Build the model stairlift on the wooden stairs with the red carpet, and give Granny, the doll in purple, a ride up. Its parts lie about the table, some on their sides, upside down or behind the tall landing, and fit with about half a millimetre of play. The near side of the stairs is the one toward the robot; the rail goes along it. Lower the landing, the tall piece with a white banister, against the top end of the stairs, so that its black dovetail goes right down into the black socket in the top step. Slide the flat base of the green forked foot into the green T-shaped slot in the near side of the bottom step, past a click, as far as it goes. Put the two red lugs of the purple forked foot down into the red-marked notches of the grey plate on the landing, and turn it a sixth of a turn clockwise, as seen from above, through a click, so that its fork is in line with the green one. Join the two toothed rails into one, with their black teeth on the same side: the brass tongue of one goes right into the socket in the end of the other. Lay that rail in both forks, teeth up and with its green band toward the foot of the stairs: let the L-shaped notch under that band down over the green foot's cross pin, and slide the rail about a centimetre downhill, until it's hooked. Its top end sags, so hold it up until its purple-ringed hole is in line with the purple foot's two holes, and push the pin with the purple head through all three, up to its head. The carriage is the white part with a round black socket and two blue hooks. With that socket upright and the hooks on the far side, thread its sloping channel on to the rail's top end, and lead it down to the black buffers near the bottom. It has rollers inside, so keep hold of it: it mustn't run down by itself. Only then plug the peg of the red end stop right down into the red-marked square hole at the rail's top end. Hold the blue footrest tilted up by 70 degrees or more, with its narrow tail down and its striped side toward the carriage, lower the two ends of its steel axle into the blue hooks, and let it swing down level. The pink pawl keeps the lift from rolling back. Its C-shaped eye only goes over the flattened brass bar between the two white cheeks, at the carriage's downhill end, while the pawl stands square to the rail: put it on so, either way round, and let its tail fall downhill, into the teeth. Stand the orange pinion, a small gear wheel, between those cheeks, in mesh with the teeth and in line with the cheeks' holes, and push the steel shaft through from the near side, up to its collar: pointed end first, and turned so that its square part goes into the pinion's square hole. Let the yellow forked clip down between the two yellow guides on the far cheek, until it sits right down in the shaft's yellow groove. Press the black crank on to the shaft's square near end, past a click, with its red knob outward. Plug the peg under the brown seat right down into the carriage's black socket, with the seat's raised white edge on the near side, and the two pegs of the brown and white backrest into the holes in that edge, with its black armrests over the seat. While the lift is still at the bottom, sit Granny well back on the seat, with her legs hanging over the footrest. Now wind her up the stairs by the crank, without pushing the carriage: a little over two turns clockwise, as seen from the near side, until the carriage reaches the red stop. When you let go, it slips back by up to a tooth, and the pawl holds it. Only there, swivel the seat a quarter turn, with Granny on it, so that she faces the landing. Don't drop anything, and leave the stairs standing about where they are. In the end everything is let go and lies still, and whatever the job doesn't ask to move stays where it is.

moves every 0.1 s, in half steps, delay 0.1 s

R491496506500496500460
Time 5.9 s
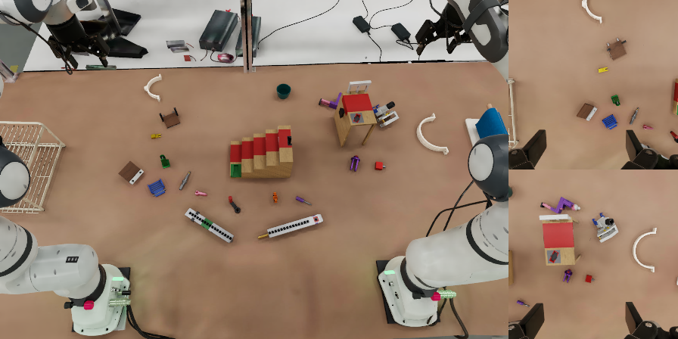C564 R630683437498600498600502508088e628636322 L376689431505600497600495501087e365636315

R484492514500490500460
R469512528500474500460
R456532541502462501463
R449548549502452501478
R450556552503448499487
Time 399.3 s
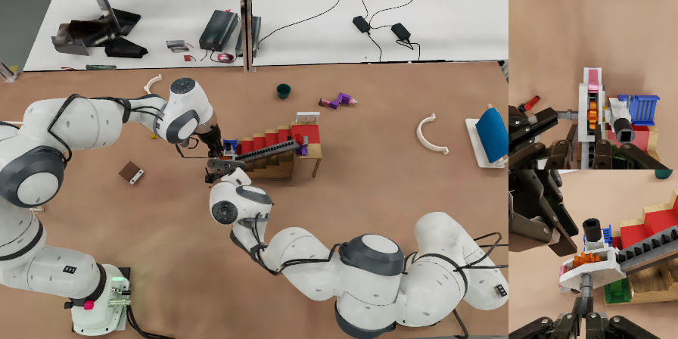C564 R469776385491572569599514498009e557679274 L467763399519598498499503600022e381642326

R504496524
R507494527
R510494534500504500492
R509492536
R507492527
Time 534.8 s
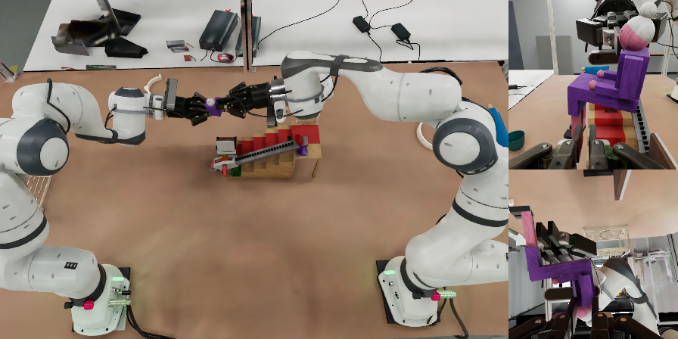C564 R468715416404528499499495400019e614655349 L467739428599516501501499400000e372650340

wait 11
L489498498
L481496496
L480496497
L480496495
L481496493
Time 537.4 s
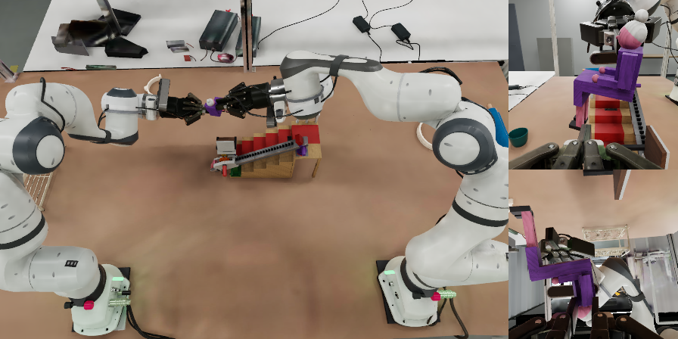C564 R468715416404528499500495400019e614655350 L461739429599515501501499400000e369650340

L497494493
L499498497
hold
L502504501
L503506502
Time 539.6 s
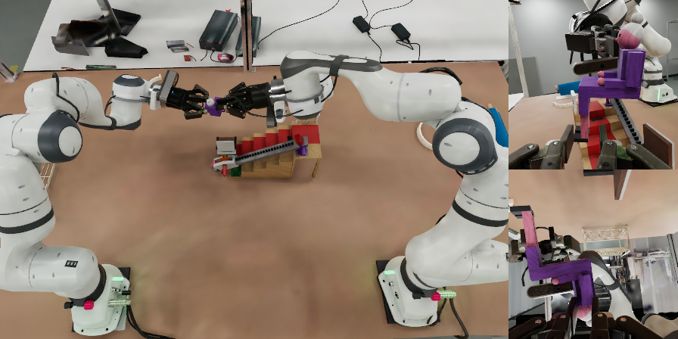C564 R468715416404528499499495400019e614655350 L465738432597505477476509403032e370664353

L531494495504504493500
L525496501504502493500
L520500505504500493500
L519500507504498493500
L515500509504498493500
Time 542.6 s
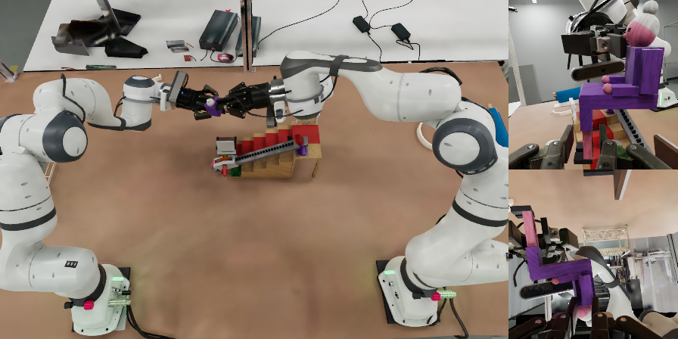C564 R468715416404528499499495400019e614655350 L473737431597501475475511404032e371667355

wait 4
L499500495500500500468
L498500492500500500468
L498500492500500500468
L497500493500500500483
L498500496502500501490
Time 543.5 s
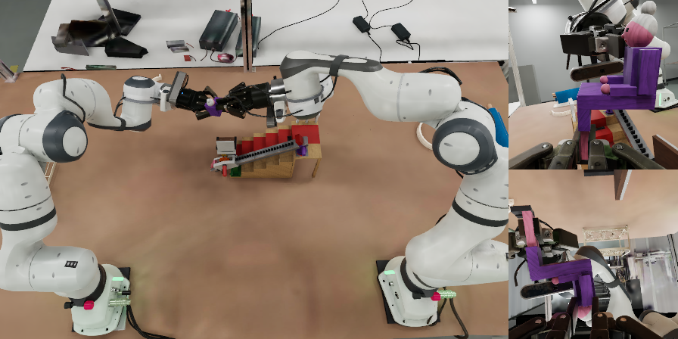C564 R468715416404528499499495400019e614655350 L473737430597501475475511404010e371667355

L498500496502500501490
L498500496502500501490
L498500496
L498500496
hold
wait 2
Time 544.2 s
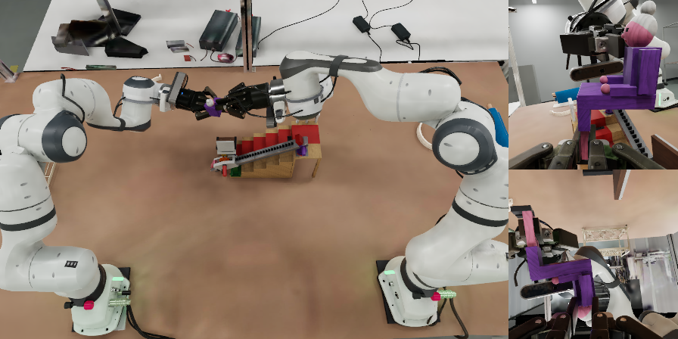C564 R467715416404528499500495400019e614655349 L473737430597501475475511404010e371667355

hold
hold
R503500502500500500517
R503500502500500500517
R503500502500500500517
R502500501500500500510
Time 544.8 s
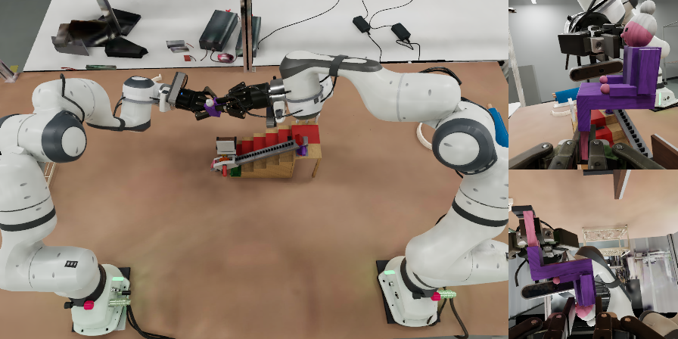C564 R468715417404528499499495400036e614655349 L473737430597501475475512404010e371667355

R500500496
R500500493
R500500493
R500500493
R500500493
R500500493
R500500493
R501500494
R503500495
R516498496
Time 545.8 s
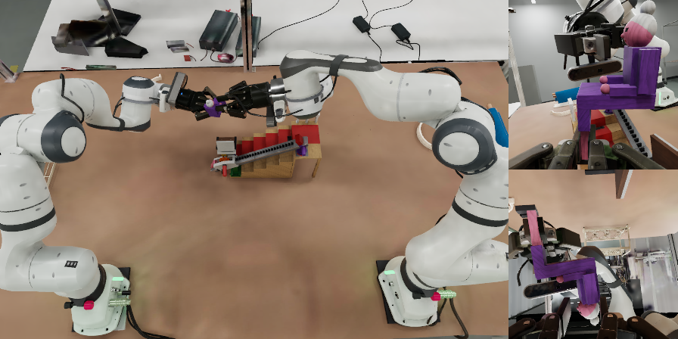C564 R467715417404528499499495400036e614655349 L473737429597502475475512404010e371666355

R529494499
R548488499
R564482499
R578476498
R587474495
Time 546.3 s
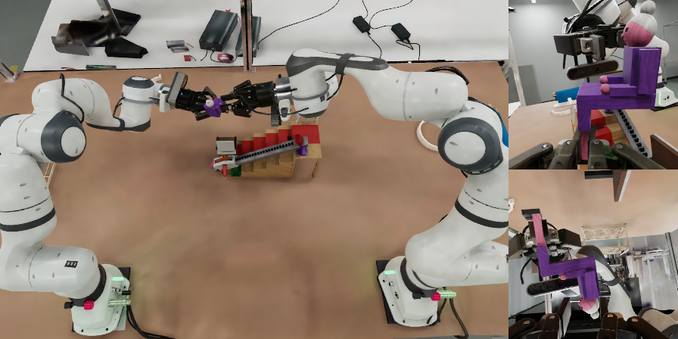C564 R472714417404527498500494400036e617653348 L473737430597502475475512404010e371666355

R596472493
R601472491
R585478491503502495500
R588484490506502490500 L492506505499498502490
R591488489511500486500 L483512508
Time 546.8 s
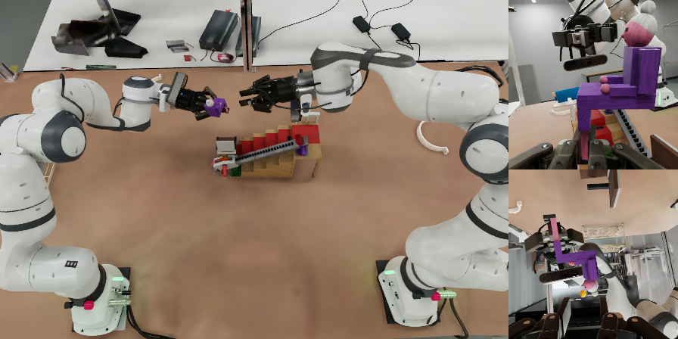C564 R488709417404527498501495400036e624645339 L473737430597502475475512404010e371666355

R595488490512500484500 L475516511
R601494491518498478500 L479532511498494503490
R606504492521496473500 L487548511495490504490
R604510491525494471500 L498560508494488506490
R605518489527492467500 L506578506491484506490
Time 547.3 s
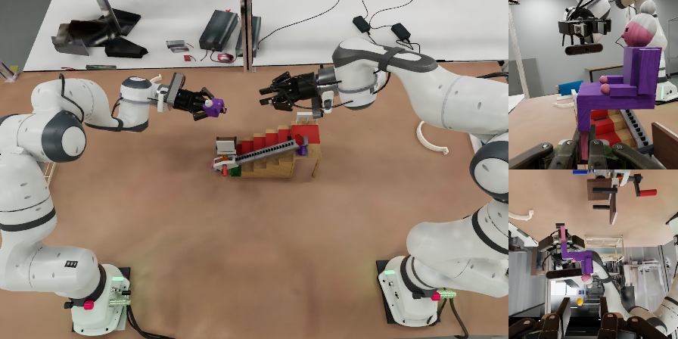C564 R504708417406534498503502400036e625638326 L470742432597506478477510403010e371667355

R605522489529490464500 L513588506490480508490
R596520493527490467500 L517580506490478508490
R597518494528488466500 L522578506491476506490
R601518496531486465500 L523578505491476506490
R586512496526488469500 L518562501493480503490
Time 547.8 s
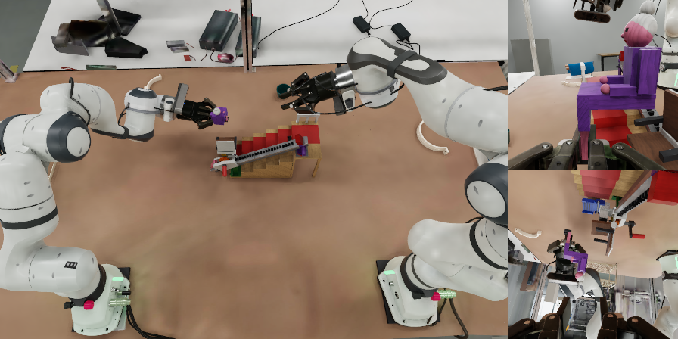C564 R521712415413550498511515402036e620634314 L471758434598514488487502401010e372669357

R591512497526486469500 L515562498496482502490
R594514496528484466500 L514562497497482501490
R579510497525486471500 L509550496501484498490
R585508498525484471500 L508544486502488497490
R592510495527480467500e480498455 L506538478502492497490
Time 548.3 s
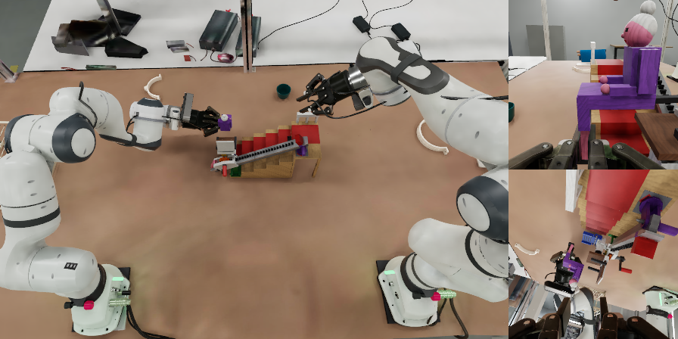C564 R535716415423564498523525406036e615633306 L474769433598519496496497400010e374671358

R577504497522484471500 L504528481503494495490
R581504498522482471500 L504522481503494495490
R583506494524478468500 L504516481505494496490
R567502494520482475500 L504512486505494496490
R574502494519480472500 L505506489505494496490
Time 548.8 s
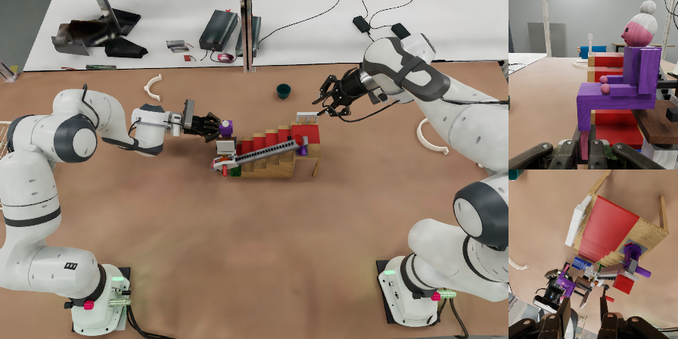C564 R549720415435576498538530413036e614633303 L474774430598519496497496400010e375672358

R586504494521476469500 L504502493504494493490
R571502494518480474500 L503500495504494493490
R580502495518478471500 L502500497506494494490
R591504497520474468500 L502500497506496494490
R577500497517478473500 L500502496503496495490
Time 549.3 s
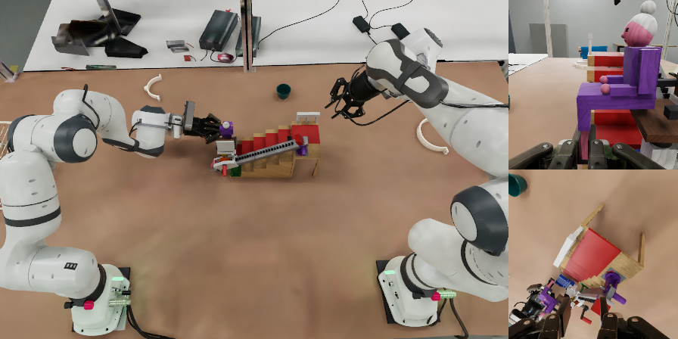C564 R563724414450587498556530423036e612633300 L475774430598518498498498400010e375672358

R584500497517478473500
R592504495516474470500
R582500496514478473500 L496498502
R586500496513476471500 L498498503
R594502496514474469500
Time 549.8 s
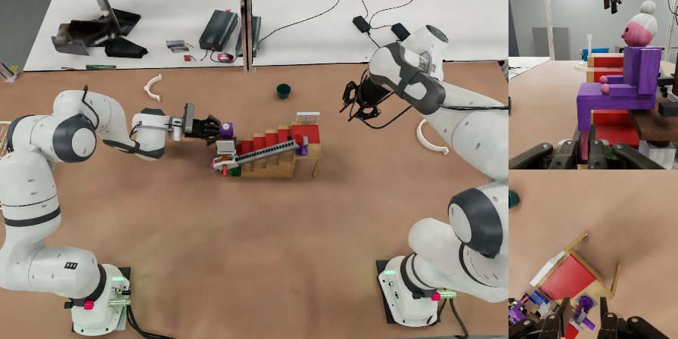C564 R576727413464593498570526433036e611633299 L474774429599517499500498400010e374672358

R584500497512476472500
R591500497510476471500
R598502496510474471500
R593500498509476473500
R597500498509476473500
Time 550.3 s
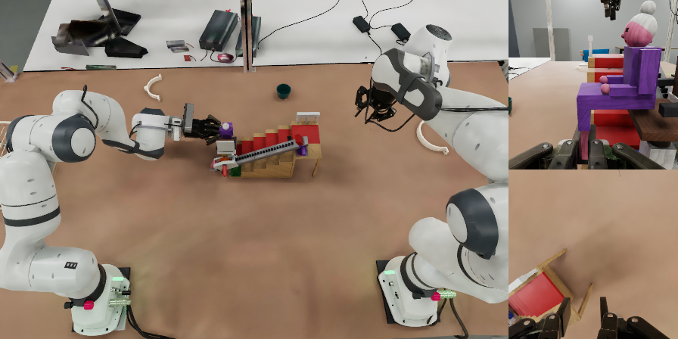C564 R591730413479598498582516445036e610634298 L474774429599517500500498400010e374672358

R594500499509476473500
R589500500508478475500e499500483
R574496501508482479500e499500483 Le511498497
R562494505509484485500 Le511498497
R551492505508486486500
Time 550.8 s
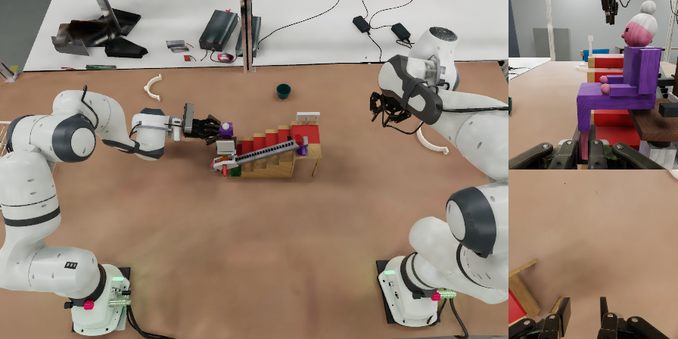C564 R604733412491600497589507454036e610633298 L474774429599517500500498400010e374672358

R544492505508488486500
R536490506509490489500
R532490505509490489500
R534488506508490491500 L500496500
R534488506508490491500 L499496502
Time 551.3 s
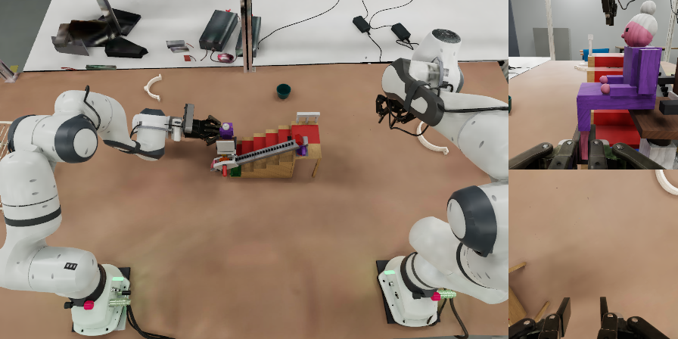C564 R610735411495600497591503459036e611633298 L475775429599517499500498400010e375672358

R534488506508492491500 L497496501
R531486507508492491500 L497496501
R524486507508494491500
R519484507507494492500
R516484508507494492500
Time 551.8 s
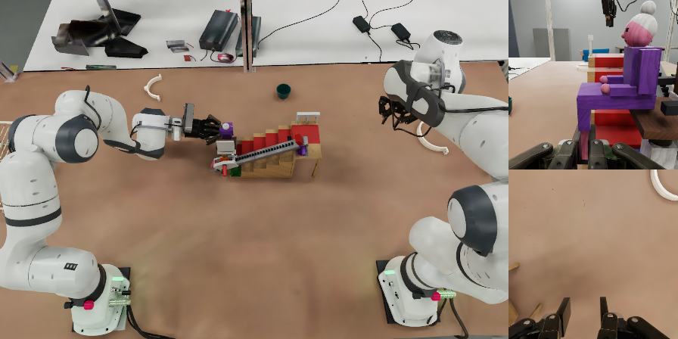C564 R613735411497600497592502460036e611633298 L475775429599517499500498400010e375672358

R516484508507494492500
R515484509509494494500
R512484507508496495500
R508488502505498496500
R501494498
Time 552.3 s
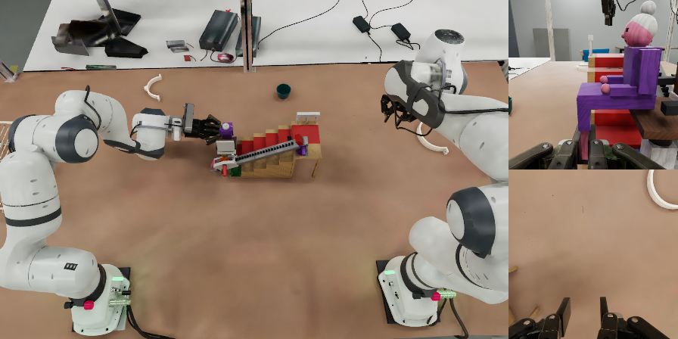C564 R615733412499600500593501462036e610633297 L475775429599517499500498400010e375672358

hold
R496504500
R497504501
hold
hold
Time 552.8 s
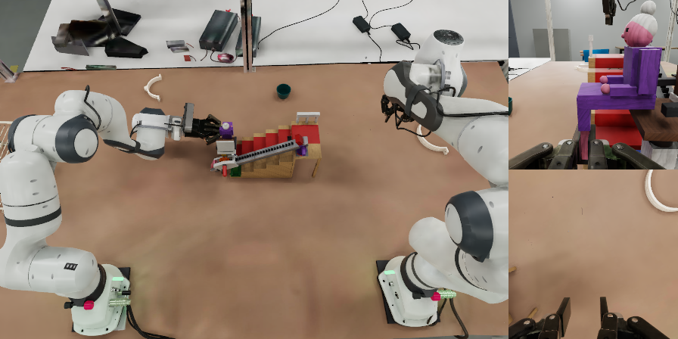C564 R615733412501600501593500463036e610634295 L475774429599517499500498400010e375672358

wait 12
L500502500504500500490
L497504501509498501490
L499506495509498501490
L497508489509498501490
R500498504 L498510480507498500490
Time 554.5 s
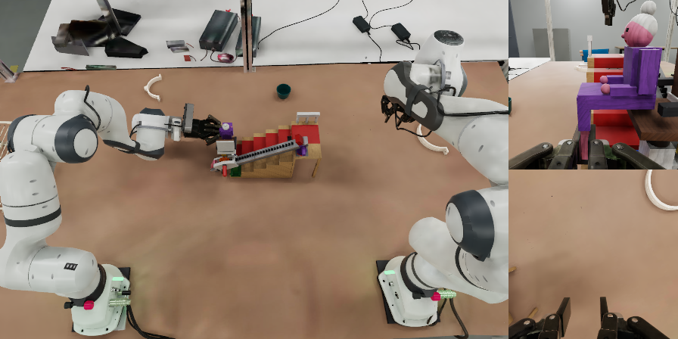C564 R615733412500600500593500462036e610634296 L474774429599517499500499400010e375672358

L499508478507498500490
L500506481507498500490
L500502484507500500490
L500500484507500500490
L502498485507498500490
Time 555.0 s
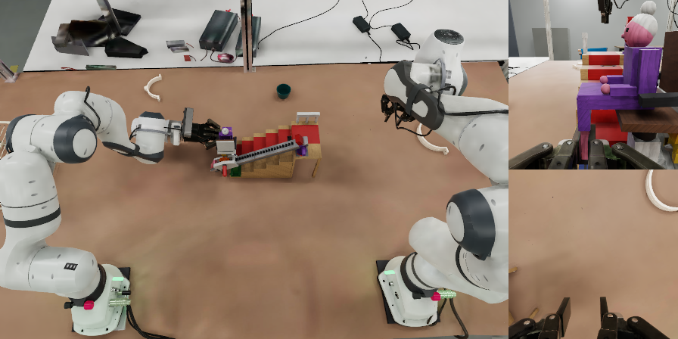C564 R614733412500600500593500462036e610633296 L474776425599517499500499400010e375671357

L502498485507498500490
L503498483507498500490
L503498488507500500490
L503498495507500500490
L503498499507498500490
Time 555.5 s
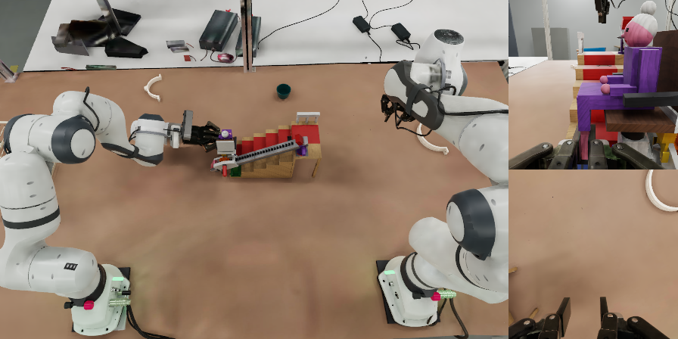C564 R615733412500600500593500462036e610633296 L474776422599517499500499400010e375669356

L504498500507498500490
L504500500507498500490
L504500500507498500490
hold
hold
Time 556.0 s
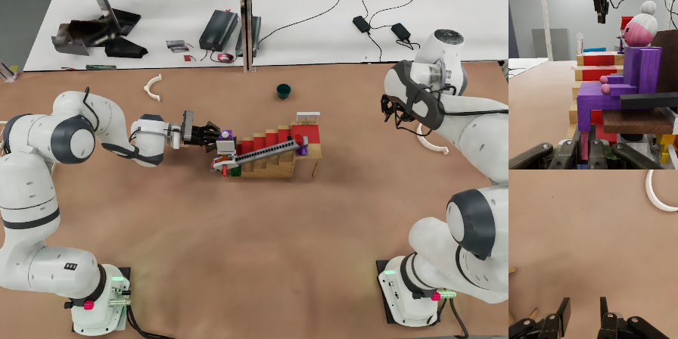C564 R615733412500600500593500462036e610633296 L474776422599517500500501400010e375669356

hold
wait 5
L499502497
L499504495
L500504493
L501504491
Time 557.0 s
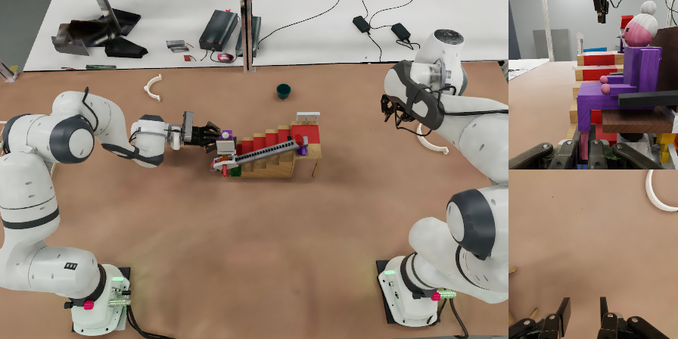C564 R614733412500600500593500462036e610633296 L474776422599517501501502400010e375669356

L501504491
L500504493
L498504492
L499504490502502501490
L500504493
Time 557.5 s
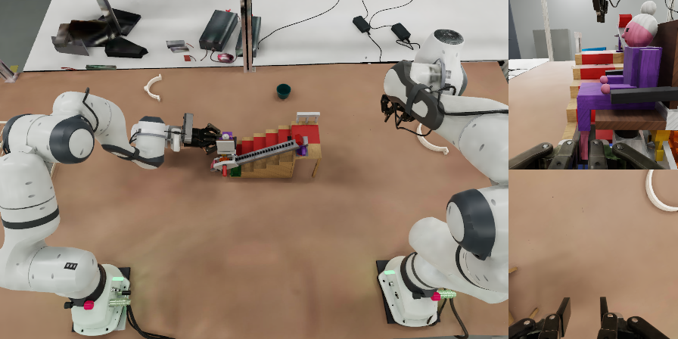C564 R614733412500600500593500462036e610633296 L474777421599517501501502400010e375669356

L500504493
L500504493
L499504495
L499504495
L499504495
L499504495
L499504495
L499502497500502500514
L500502500500500500513
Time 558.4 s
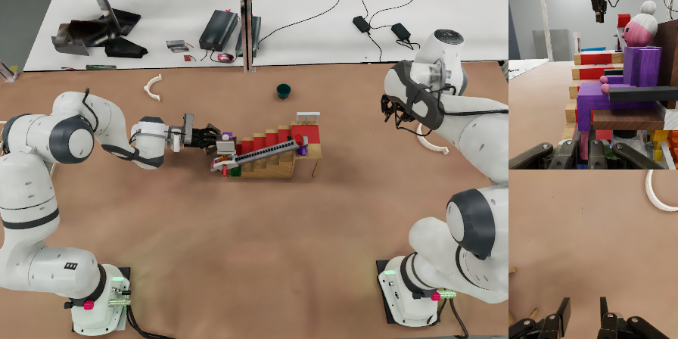C564 R615733412500600500593500462036e610633296 L474777420599517501500503400010e375669356

L498500499500500500513
L497500501500500500506
L484496504
L470492503
L451488503
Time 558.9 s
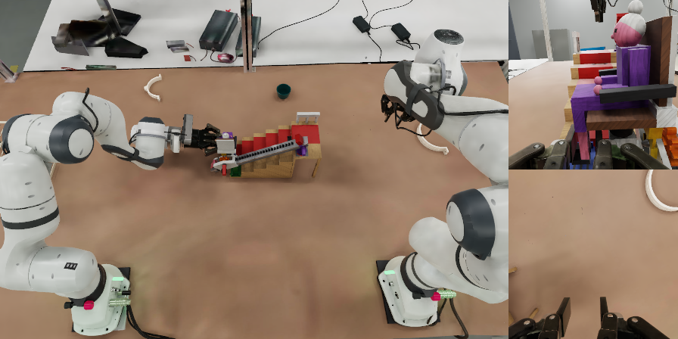C564 R615733412500600500593500462036e610634296 L474777420599517501501503400023e374669356

L440486503
L444484499
L450482498
L458484496
L466484494
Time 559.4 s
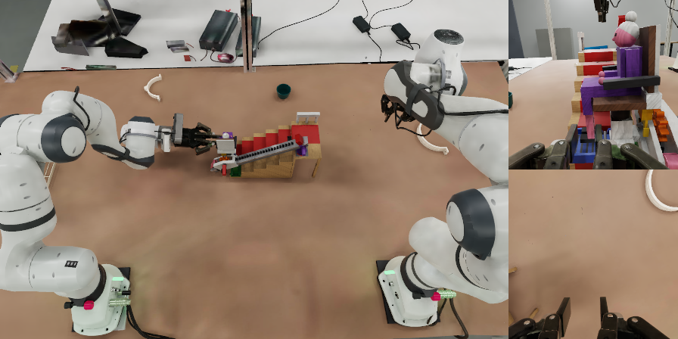C564 R615733412500600500593500462036e610634296 L464776421598518503502503400023e370666355

L473486495
L475486494
L476488497
L476488497
L476488497
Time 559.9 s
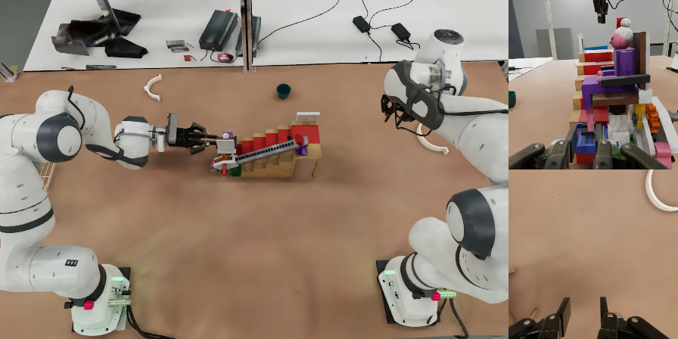C564 R615733412500600500593500462036e610634296 L460775420598518503502503400023e369665354

L480488497
L488488497
L492490498
L495490497
L497490498
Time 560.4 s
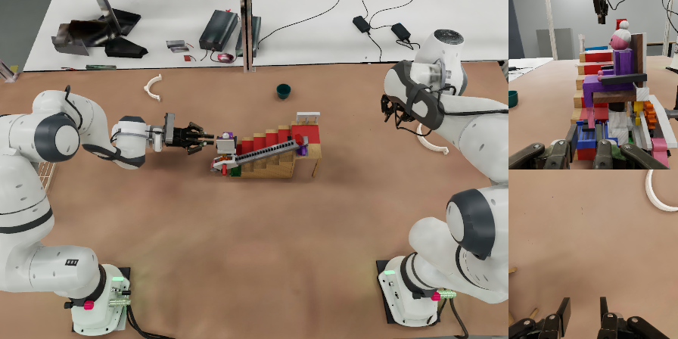C564 R615733412500600500593500462036e610634296 L458775420598518502502503400023e368664354

L496492500
L496496502
hold
hold
L502500504
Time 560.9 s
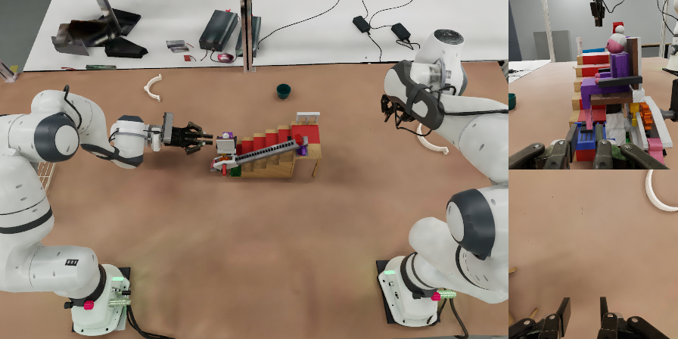C564 R615733412500600500593500462036e610634296 L457774420599517501500504400023e367664353

L502500504
L502500504
L502500504
L503500502
hold
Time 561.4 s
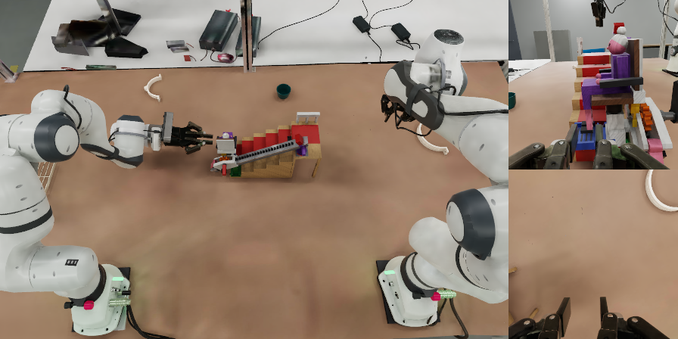C564 R615733412500600500593500462036e610634296 L457773420599517501501503400023e367664353

hold
hold
L494484499496500502513
L486466496492498505513
L485438491483492513512
L485418482474486519500
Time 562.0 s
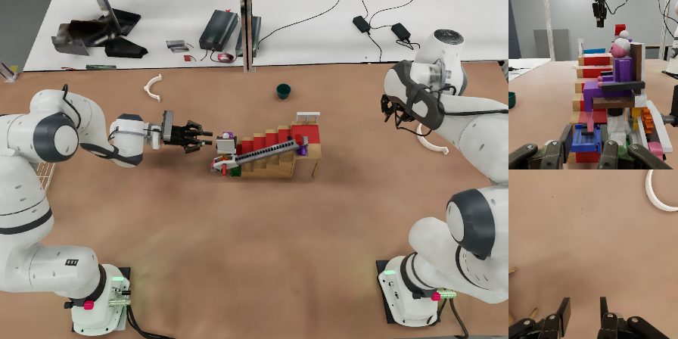C564 R615733412500600500593500462036e610634296 L457771421599517501501500400035e368662351

L487412471469482528500
L492412463465480530500
L495420457464476532500
L497428458465474530500
L494436459465472530500
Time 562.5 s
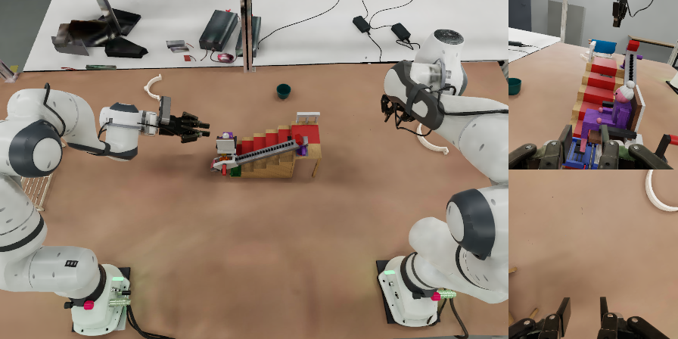C564 R615733412500600500593500462036e610634296 L456755419595531505512479403036e370647336

L495442462465470528500
L493446461465470528500
L494450459467470527500
L495454455467468527500
L495456450468466525500
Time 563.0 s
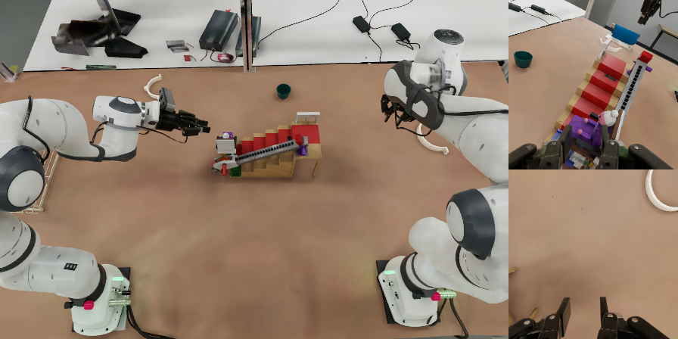C564 R615733412500600500593500462036e610634296 L458742413586550512536459416036e373636315

L498464442469464524500
L498468438471464525500
L498478433472464523500
L499484432474462524500
L500494430475460522500
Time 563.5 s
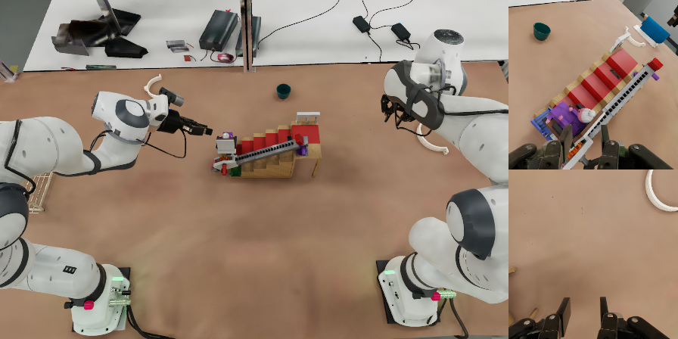C564 R615733412500600500593500462036e610634296 L460736405575563517557450434036e374632300

L500500430476460520500
L500506427476458520500
L499508429479458520500
L500514427481458519500
L500516427481456519500
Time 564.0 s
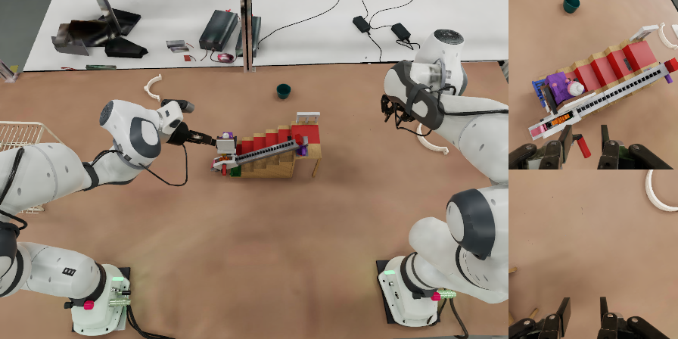C564 R615733412500600500593500462036e610634296 L463736391560577523579450463036e375632286

L500528427484456518500
L498538431484454518500
L493550446488458516500
L488554462492464514500
L486550477494470513500
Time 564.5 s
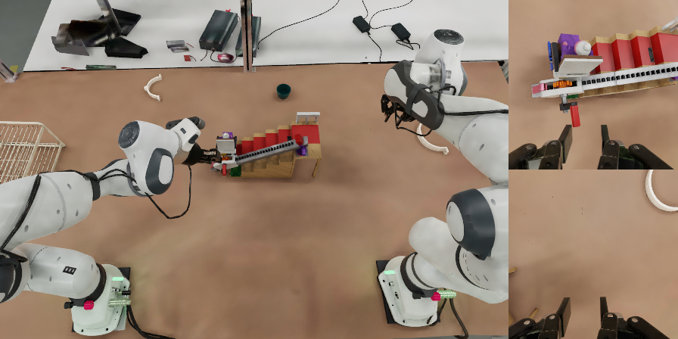C564 R615733412500600500593500462036e610634296 L466742379546585526589455490036e377632279

L487538487497478510500
L493532500499484506500
L496526507501492503500
L498526511
L503528511
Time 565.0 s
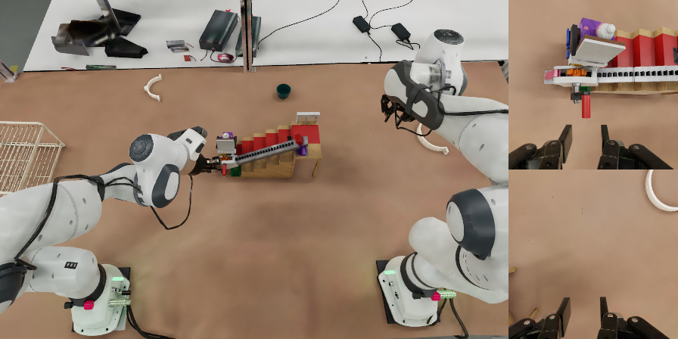C564 R615733412500600500593500462036e610634296 L465748375538588529592460501036e381633278

L508530510500498500500
L511532509
L512532507
L511526509
L509520508
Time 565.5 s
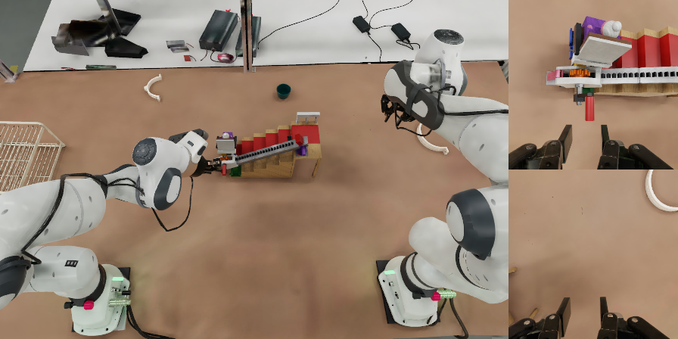C564 R615733412500600500593500462036e610634296 L465752376537588530592461502036e382633281

L508514507
L508510507
L508508507
L509508505
L507506504
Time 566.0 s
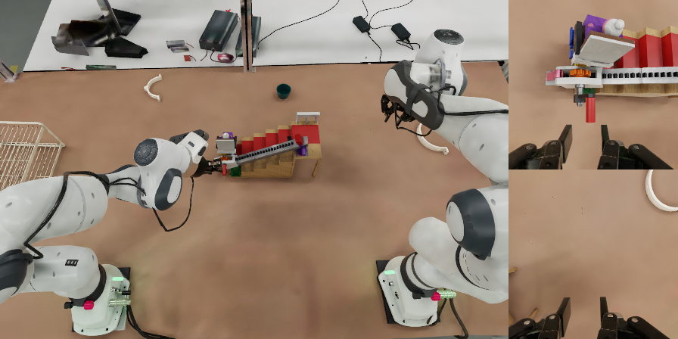C564 R615733412500600500593500462036e610634296 L465753376537588530592461502036e382633284

L508504502
L506500501
L505498503
L502496501
hold
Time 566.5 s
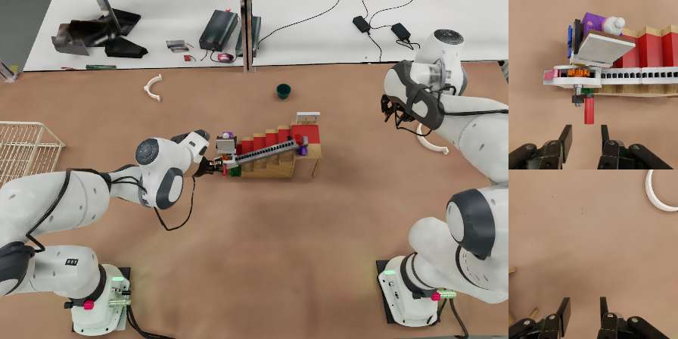C564 R615733412500600500593500462036e610634296 L466754377538588529592460502036e382633286

hold
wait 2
L503514502
L509528508498500499500
L513542513
L517548515
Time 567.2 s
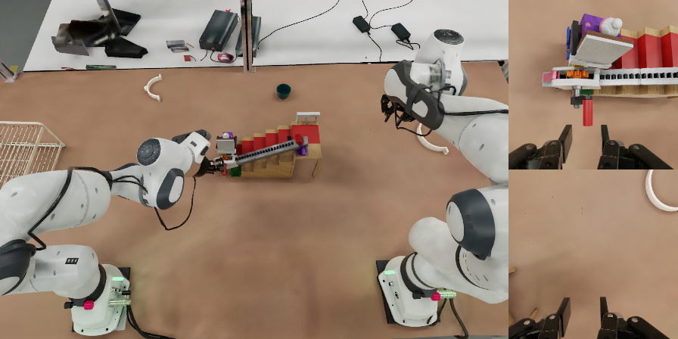C564 R615733412500600500593500462036e610634296 L467755378537588530592461502036e382633289

L514544511495498497500
L515540507494498494500
L514534504496498495500
L511530502
L510526499
